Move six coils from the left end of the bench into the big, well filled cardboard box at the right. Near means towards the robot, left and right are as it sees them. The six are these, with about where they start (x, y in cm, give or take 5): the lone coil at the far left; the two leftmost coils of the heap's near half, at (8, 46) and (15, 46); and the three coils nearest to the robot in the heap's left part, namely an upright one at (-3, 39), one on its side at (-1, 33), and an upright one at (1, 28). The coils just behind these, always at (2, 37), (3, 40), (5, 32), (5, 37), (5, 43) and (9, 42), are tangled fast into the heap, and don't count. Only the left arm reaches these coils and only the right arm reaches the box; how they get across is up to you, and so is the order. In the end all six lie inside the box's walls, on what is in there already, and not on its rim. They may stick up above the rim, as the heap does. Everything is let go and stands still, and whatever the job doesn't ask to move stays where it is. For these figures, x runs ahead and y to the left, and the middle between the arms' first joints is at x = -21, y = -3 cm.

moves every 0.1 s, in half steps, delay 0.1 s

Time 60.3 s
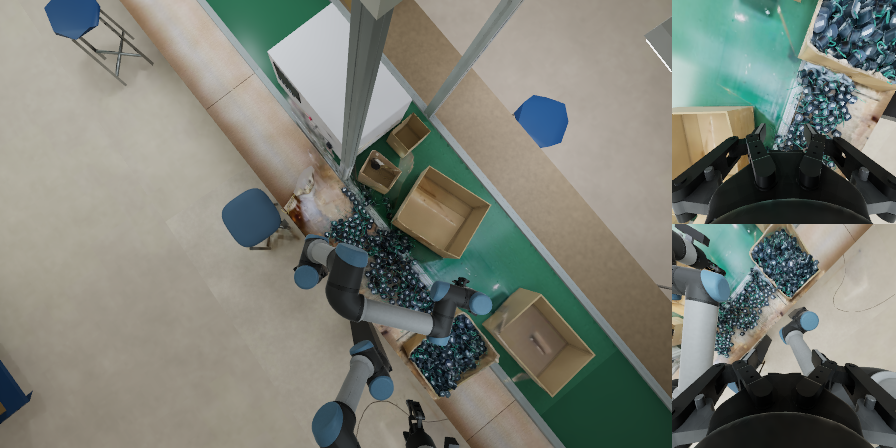C587 R556709113499600500489499401085 L629811198506600500448503415060

L321546719499468507500
L362536655498476505500
L319550677498470505500
L274566689496466506500
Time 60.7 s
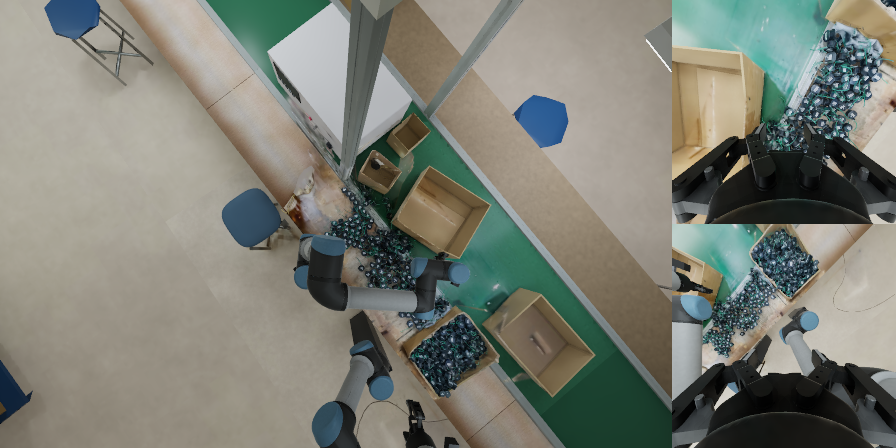C587 R556709113499600500489499401085 L610816222504600500458502409060

L310556651498472505500
L268572657496466506500
L325554609498476505500
L283570613496470506500
